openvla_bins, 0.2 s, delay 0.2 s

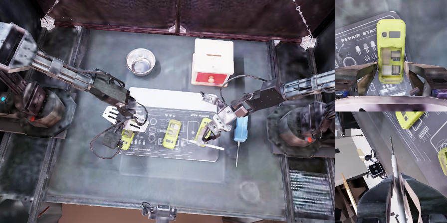R 110 104 791, -72 61 34, 45 3 89, 7. L -139 64 861, -5 47 88, -93 -34 13, 46. Camera 865, 2 -37 -93

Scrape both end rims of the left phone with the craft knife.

127 128 128 128 128 128 0 128 129 130 128 127 124 3
